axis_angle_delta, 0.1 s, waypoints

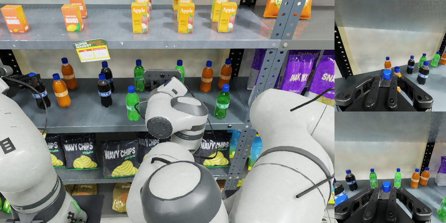R 463 -19 188, 98 -8 -18, -8 -100 0, 27. L 497 491 188, 92 -34 -18, -35 -94 1, 27. Camera -328 13 690, 76 -5 -64, -5 -100 2

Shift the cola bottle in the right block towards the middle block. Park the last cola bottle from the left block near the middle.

right position: -0.6 2.9 -0.5; rotation: -0.01 -0.21 0.98 3.3; gripper: 0.0
left position: -3.2 -2.9 0.2; rotation: -0.06 -0.10 -0.99 5.2; gripper: 0.0
